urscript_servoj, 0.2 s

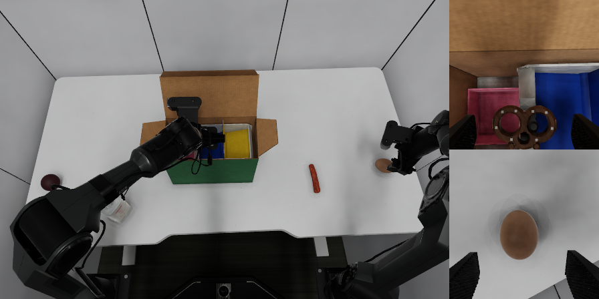R joints -32 113 -77 3 54 -95, 339 -501 87, 10 0 -99, 87 -48 9, 68. L joints -44 102 -80 24 54 -53, 359 72 183, 45 0 -89, -1 -100 0, 73. Camera 1 -1 880, 42 -1 -91, -1 -100 0
servoj([-0.5617, 1.9778, -1.3420, 0.0514, 0.9359, -1.6501]) # right
rq_move(82) # right
servoj([-0.7667, 1.7845, -1.3986, 0.4236, 0.9401, -0.9318]) # left
rq_move(70) # left

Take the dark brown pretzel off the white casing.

rq_move(79) # right
servoj([-0.7536, 1.7962, -1.3678, 0.4337, 0.8897, -0.9256]) # left
rq_move(67) # left
